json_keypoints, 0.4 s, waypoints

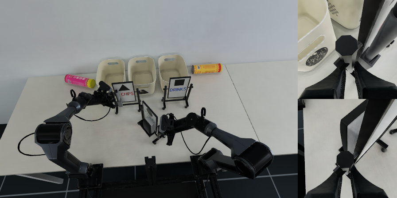R 162 -87 139, 14 63 -76, 98 -22 0, 13. L 394 176 136, 46 -45 -77, -70 -71 0, 13. Camera -152 -21 941, 55 -2 -84, -8 -100 -3
{"right": {"points": [144.4, -163.1, 230.4, 145.5, -83.5, 139.1, 177.6, -90.7, 139.2]}, "left": {"points": [339.7, 229.9, 228.5, 382.9, 164.6, 136.1, 406.0, 188.0, 136.2]}}

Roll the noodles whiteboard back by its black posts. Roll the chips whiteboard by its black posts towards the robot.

{"right": {"points": [185.3, -130.1, 231.3, 169.5, -54.3, 139.1, 189.4, -52.6, 139.2]}, "left": {"points": [345.9, 160.9, 228.8, 391.4, 98.7, 136.2, 405.7, 112.7, 136.0]}}
